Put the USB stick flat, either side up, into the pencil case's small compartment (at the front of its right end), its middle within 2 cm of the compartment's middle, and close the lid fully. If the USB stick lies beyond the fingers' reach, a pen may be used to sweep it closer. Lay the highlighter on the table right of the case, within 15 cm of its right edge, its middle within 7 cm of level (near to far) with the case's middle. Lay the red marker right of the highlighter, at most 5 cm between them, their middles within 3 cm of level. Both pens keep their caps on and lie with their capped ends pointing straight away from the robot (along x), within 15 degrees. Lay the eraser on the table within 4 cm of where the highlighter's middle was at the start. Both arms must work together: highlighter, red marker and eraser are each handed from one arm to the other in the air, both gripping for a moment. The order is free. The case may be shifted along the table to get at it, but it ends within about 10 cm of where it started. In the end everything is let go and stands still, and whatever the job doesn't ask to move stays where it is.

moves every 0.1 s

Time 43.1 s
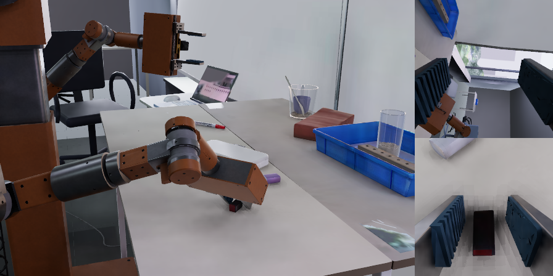C518 R518600447536570562586500450034e419576397 L498530521589506454509400503061e368570550

R500504500
R500504500
R500500500
R500500500
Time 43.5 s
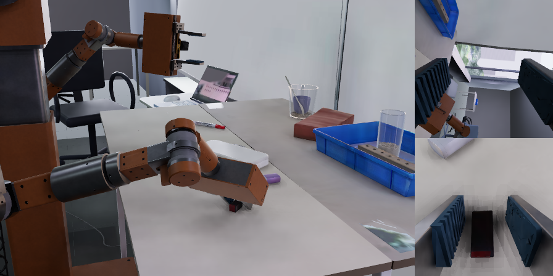C518 R519600447536570562586500450034e419576397 L498530521589506454509400503061e368570550

R500501500
R499499500
R499499499
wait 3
R500500500500500500475
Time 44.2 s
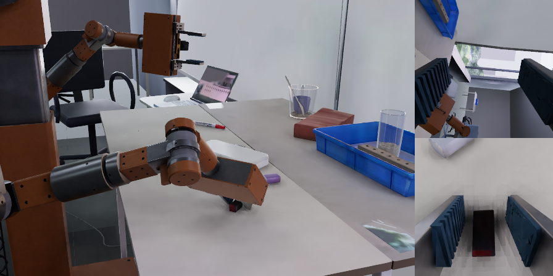C518 R518600447536570562587500450029e419576397 L498530521589506454509400503061e368570550

R500500500500500500475
R500500500500500500484
R500500500500500500494
R500500500500500500494
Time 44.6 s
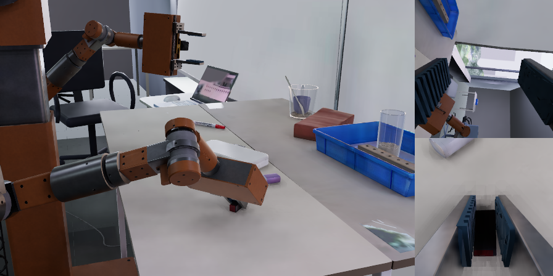C518 R518600447536570562587500450015e419576397 L498530521589506454509400503061e368570550

R500500500500500500494
R499489504502501501490
R499478507503502502490
R499475515507504506504
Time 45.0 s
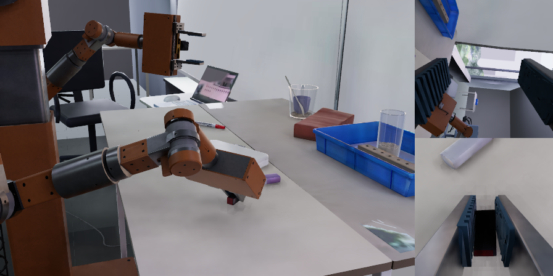C518 R517596449534570563585506448014e420576398 L498530521589506454509400503061e368570550

R497476522511506509500
R497476525512506509490
R497476526513506510490
R498475525513506510504
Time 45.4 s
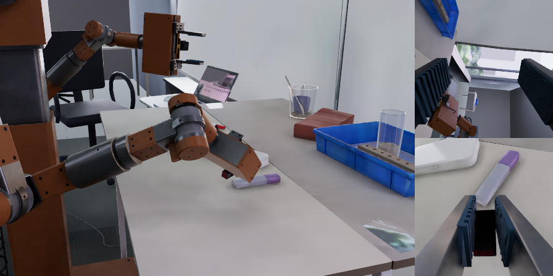C518 R515585460530562572577529443014e424577406 L498530521589506454509400503061e368570550

R497475525512506510500
R497476525512507510490
R497476526512507510490
R496475526513506510504
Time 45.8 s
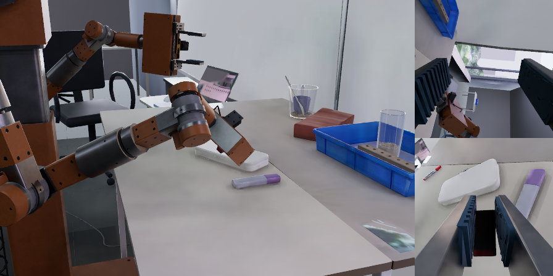C518 R513575471528553580564551443014e427577416 L498530521589506454509400503061e368570550

R497475525513506509500
R497476525512507510490
R496476526512506510490
R496475526513506509504
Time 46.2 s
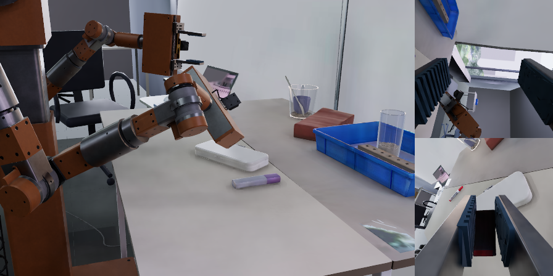C518 R512564481529542586549570449014e427577427 L498530521589506454509400503061e368570550

R496475525513506510500
R496476525512506510490
R497476526512507510490
R496476526513506510504
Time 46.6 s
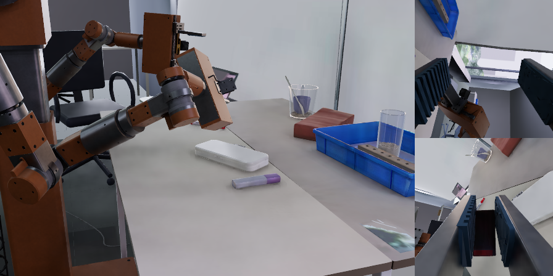C518 R510554492532530590532586460014e424576441 L498530521589506454509400503061e368570550

R495475526513506510500
R496475526513506510490
R496475526513506510490
R495476526512506511504
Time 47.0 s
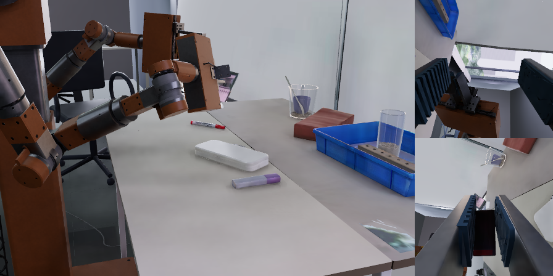C518 R508543503537519591514596475014e418572455 L498530521589506454509400503061e368570550

R495475525512506510500
R496475525513506510490
R495475526513506510490
R496480521511505508504
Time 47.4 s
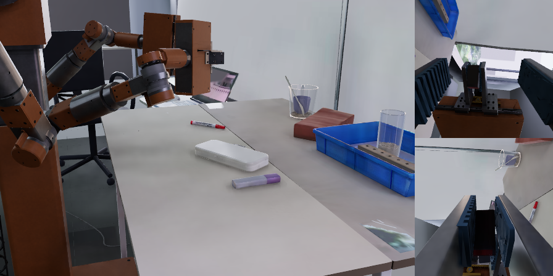C518 R507532513544508589497600492014e411566468 L498530521589506454509400503061e368570550

R496483518509504507500e484495509
R497491510504502504490e492502497
R498499503
R500501500500500500504
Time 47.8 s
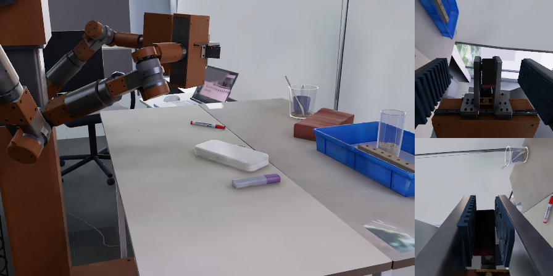C518 R506529517546506589491600498014e408565470 L498530521589506454509400503061e368570550

hold
R500500500500500500490
hold
R500500500500500500504
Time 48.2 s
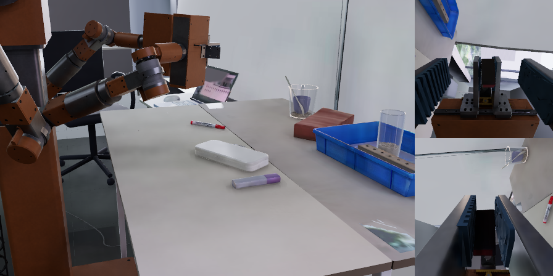C518 R506529517546506589491600498014e407565470 L498530521589506454509400503061e368570551

L501500498500500500471
R500500500500500500490 L502499497501500500471
L502499496501500500480e506504511
R500500500500500500504 L502498496500500500493e507506515
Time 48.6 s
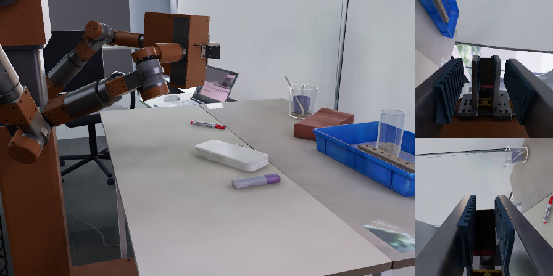C518 R506529517546506589491600498014e407565470 L499529520589507454509400503035e369570552

L502499496
R500500500500500500490 L501499496
L501499498
R500500500500500500504 L501499498e505504512
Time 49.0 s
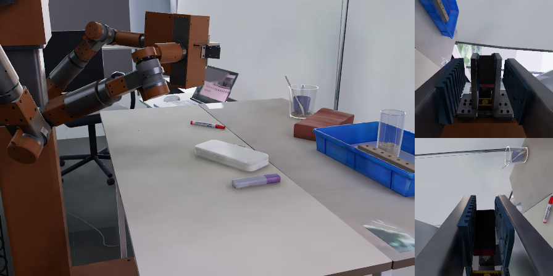C518 R506529517546506589491600498014e407565470 L499529519589507454509400503034e370571554

L501500497e506505514
R500500500500500500490 L501500496
L502500496
R500500499500500500504 L502500496
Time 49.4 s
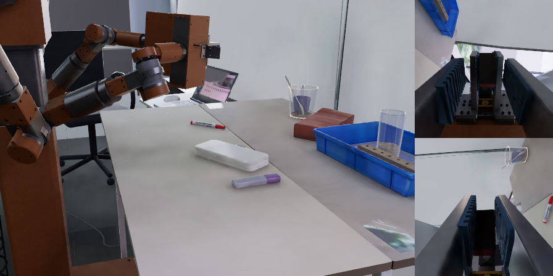C518 R506529517546506589491600498014e407565470 L500529517589507454509400502033e372572556

L502500497e505502508
R500500500500500500490 L501500497e505503510
L500500497501500500475
R500500500500500500504 L500499499500500500475
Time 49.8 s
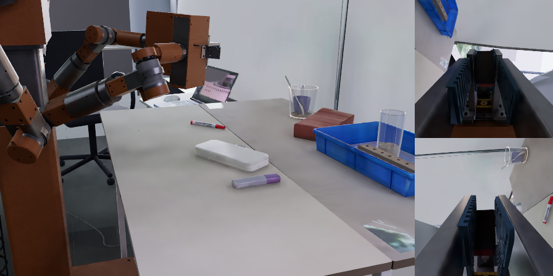C518 R506529517546506589491600498014e407565470 L500529516589507454509400502019e373572558

L500499500500500500485
R500500500500500500490 L500500500500500500494
L500500500500500500494
R500500500500500500504 L500500500500500500494
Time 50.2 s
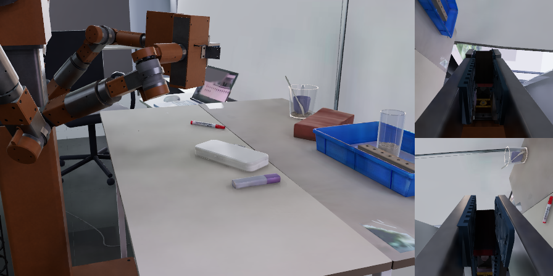C518 R506529517546506589491600498014e407565470 L500529516589507454509400502014e373572558

hold
R500500500500500500490
hold
R500500500500500500504
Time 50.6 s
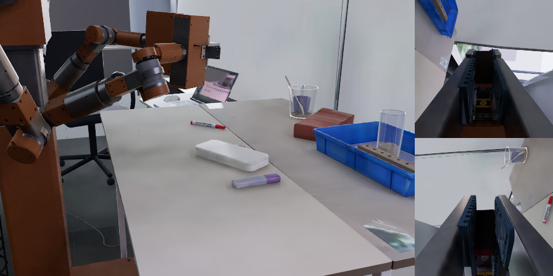C518 R506529517546506589491600498014e407565470 L500529516589507454509400502014e373572558

R500500500500500500514
R500500500500500500512
R500500500500500500506
hold
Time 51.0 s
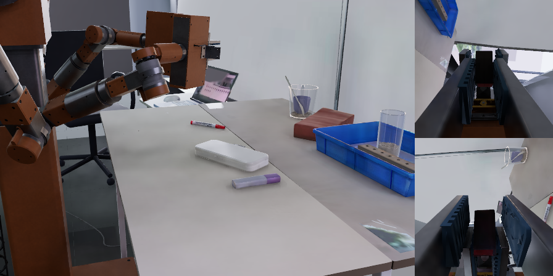C518 R506529517546506589491600498027e408565470 L500529516589507454509400502014e373572558

hold
hold
R499495494500500500525
R498490487500500499525
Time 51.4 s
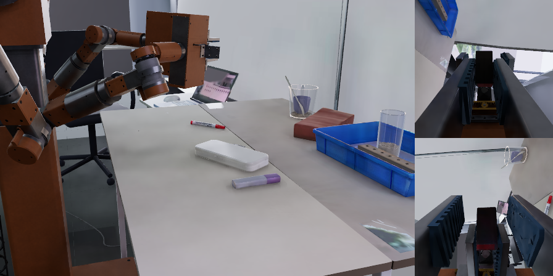C518 R505528515546506589492600498042e409566469 L500529516589507454509400502014e373572558

R498489484500500499515e511509483
R498489484e512510481
R499495491
R500499498
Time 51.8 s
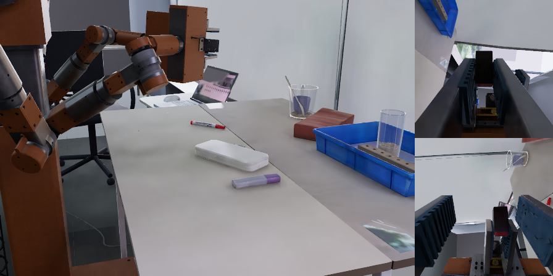C518 R505525509546506588493600497051e412569464 L500529516589507454509400502014e373572558

hold
hold
L500502501e499500500
L500506503503500500490e499501501
L500511506507500500490e499501503
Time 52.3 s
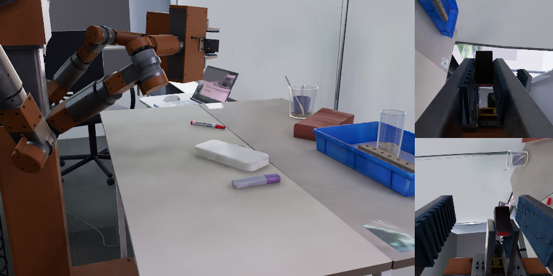C518 R505525509546506588493600497051e412569464 L500530516588508454509400499014e373573558

L500516508509500500504e498502505
L500520511512501499500e497503507
L499525514515502499490e497504509
L498528516516502500490e497504510
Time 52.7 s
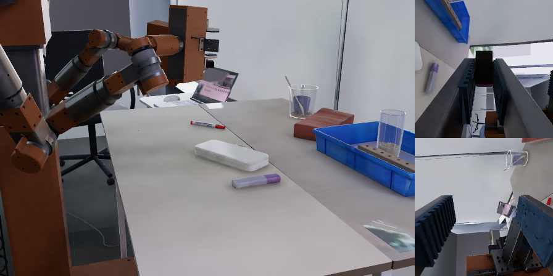C518 R505525509546506588493600497051e412569464 L500541521587517455508403479014e371574561

L497530518518502500490e496504511
L496532520520503499504e496504512
L495534522521505499490e495505513
L493536524522506500494e496504514
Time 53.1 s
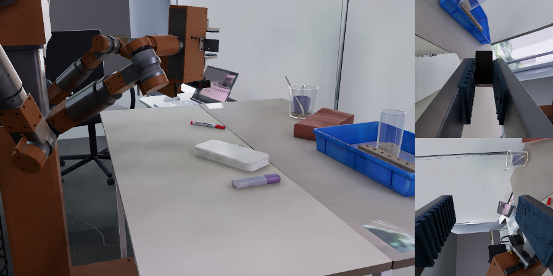C518 R505525509546506588493600497051e412569464 L497555530585531457506414449014e369576567

L492535526522507500495e495504515
L491534527522508499495e495504515
L489533528523509499490e494504516
L487533529523510500490e495504516
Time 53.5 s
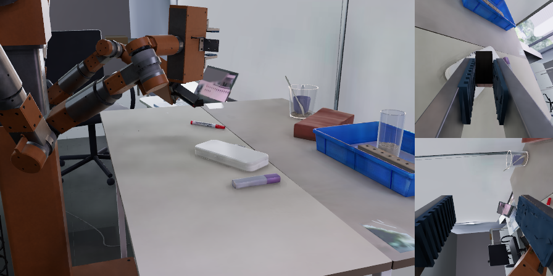C518 R505525509546506588493600497051e412569464 L492571542579546459497437422014e367578573

L487531529522510500504e494503516
L486529528521511499490e494503515
L485527528520512499494e494503515
L485525528519512500495e495502515
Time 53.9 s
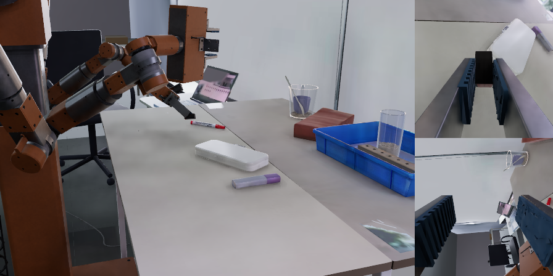C518 R505525509546506588493600497051e412569464 L486583554572559463481465408014e365579580

L485522526518512500495e496502514
L486519524516511500490e496502513
L486517522514511500490e496501512
L487514520513511500504e496501511
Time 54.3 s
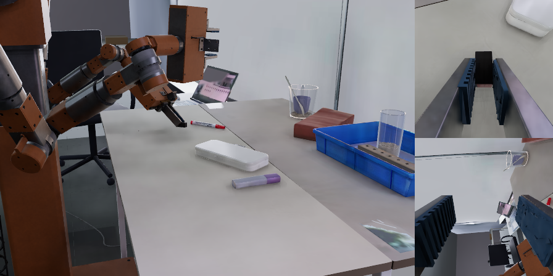C518 R505525509546506588493600497051e412569464 L479591563565568465464487408014e363579585

L489512519511509500490e497501510
L491510516509508500494e497501508
L492508512507506500495e498500506
L494504508505504500495e498500504
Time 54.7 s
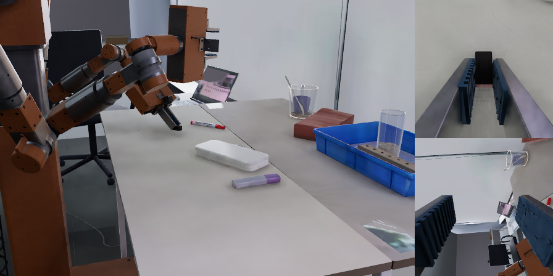C518 R505525509546506588493600497051e412569464 L475595570561572467454498411014e362580588

L496503505503503500490e499500503
L499501502e500500501
L500500500500500500504
hold
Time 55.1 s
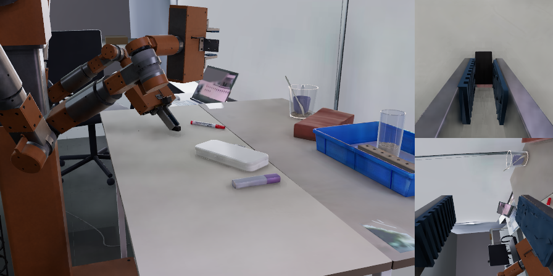C518 R505525509546506588493600498051e412569464 L474596570560573467452500412014e361580589

L500500500500500500490
hold
L500502500500500500504
L500503500
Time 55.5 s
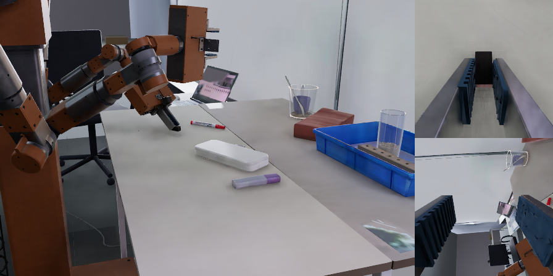C518 R505525509546506588493600498051e412569464 L474596571560573467453500412014e361580589

L500504500500500500490
L500505501
L500503500
L500503500500500500504
